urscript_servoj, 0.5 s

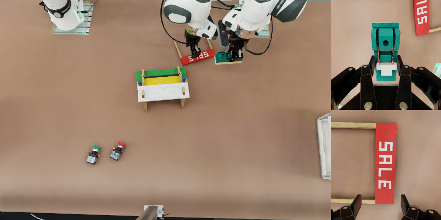R joints 59 46 17 -82 -16 126 -30, 229 160 74, -2 0 -100, 94 33 -2, 70. L joints -48 -21 19 -158 8 138 47, 321 331 173, 1 0 -100, -100 -8 -1, 45. Camera 891 38 1033, -34 -1 -94, -1 100 0
servoj([1.0213, 0.8114, 0.2956, -1.4294, -0.2713, 2.2035, -0.5288]) # right
rq_move(54) # right
servoj([-0.8364, -0.3601, 0.3358, -2.7563, 0.1480, 2.4015, 0.8288]) # left
rq_move(127) # left

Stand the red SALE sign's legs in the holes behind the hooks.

servoj([1.0355, 0.8287, 0.2835, -1.3919, -0.2840, 2.1823, -0.5059]) # right
rq_move(240) # left
